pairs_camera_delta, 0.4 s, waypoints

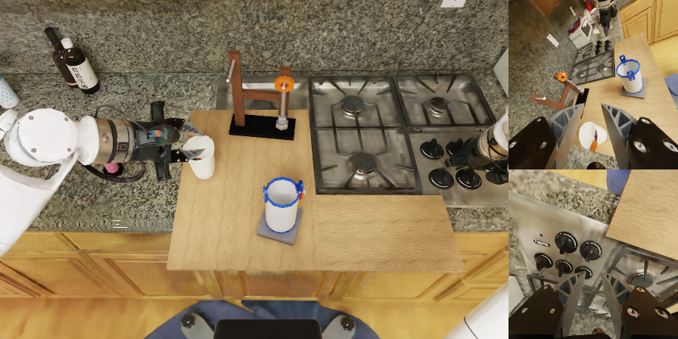R 514 -20 909, 6 25 97, -95 30 -2, 27. L -113 -55 735, 70 -2 72, 10 99 -7, 27. Camera 877, -3 -57 -82

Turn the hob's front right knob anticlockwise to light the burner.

R: position x=+74 y=-4 z=+30 rotation rx=-0.7 ry=+12.8 rz=+10.9 grip=-1 | L: position x=+0 y=+0 z=+0 rotation rx=+0.0 ry=+0.0 rz=+0.1 grip=+1
